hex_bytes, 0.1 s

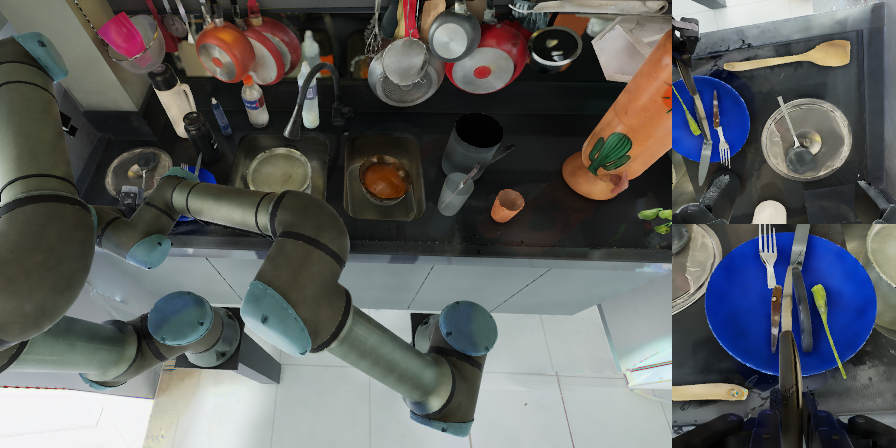R -492 870 478, 6 87 49, 99 0 -11, 16. L -654 616 585, 5 97 23, -98 0 21, 87. Camera 972, -1 88 47, 100 2 0

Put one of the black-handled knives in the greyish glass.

89F84F71C7EC7F97B9FEF800800800800800800019
